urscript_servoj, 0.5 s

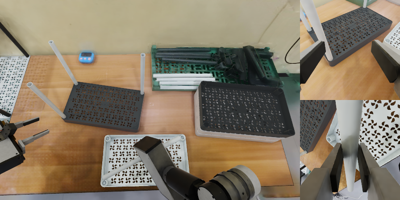R joints 96 -115 -110 -91 -8 79 74, 369 60 150, 35 35 -87, -73 -48 -49, 13. L joints -80 -25 132 -115 -63 1 24, 466 379 162, 58 -63 -51, -73 -69 1, 50. Camera 287 68 718, 44 -5 -90, -2 -100 5
servoj([1.6738, -2.0056, -1.9178, -1.5936, -0.1459, 1.3707, 1.2831]) # right
rq_move(214) # right
servoj([-1.3944, -0.4319, 2.3110, -1.9994, -1.1040, 0.0173, 0.4235]) # left
rq_move(99) # left

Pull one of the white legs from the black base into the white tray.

servoj([1.6873, -1.9928, -1.8078, -1.4966, -0.0160, 1.4644, 1.7056]) # right
rq_move(255) # right
servoj([-1.6725, -0.3700, 2.6283, -1.8581, -0.8737, -0.1949, 0.0919]) # left
rq_move(100) # left
